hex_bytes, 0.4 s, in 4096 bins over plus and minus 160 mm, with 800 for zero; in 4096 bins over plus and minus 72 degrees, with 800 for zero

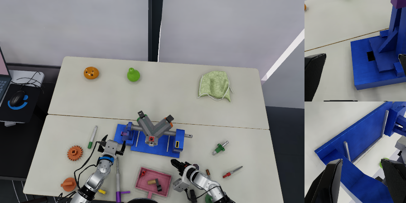R 107 1005 221, -51 67 55, -70 -69 20, 44. L -173 1019 336, 17 35 92, 95 20 -25, 81. Camera 1109, 0 88 47, 100 0 0

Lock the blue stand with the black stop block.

9A65496D7A3D9F266481B7CB7E28A87F57FA832000
